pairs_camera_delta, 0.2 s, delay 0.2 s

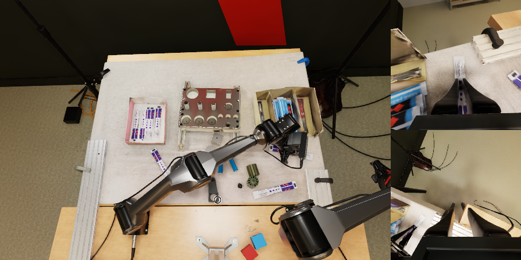R 569 168 739, 37 24 90, 39 84 -38, 28. L 386 86 945, 66 45 60, -27 89 -37, 8. Camera 955, -8 -38 -92

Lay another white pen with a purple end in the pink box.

R: position x=+0 y=+0 z=+0 rotation rx=+0.0 ry=+0.0 rz=-0.1 grip=+1 | L: position x=-7 y=-29 z=-72 rotation rx=+1.5 ry=+2.8 rz=-1.6 grip=-8
